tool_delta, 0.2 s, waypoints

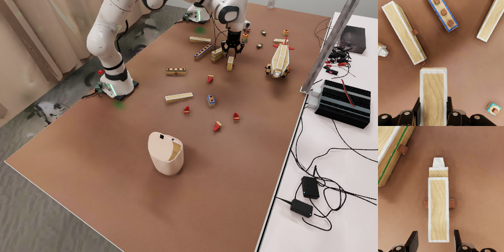R 239 753 1150, -1 100 -1, 97 0 -22, 48. L 258 615 1417, 0 100 0, -33 0 94, 32. Camera 848, -3 78 62, 100 3 0

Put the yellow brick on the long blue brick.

R501502532499501500501 L500500500500500500468
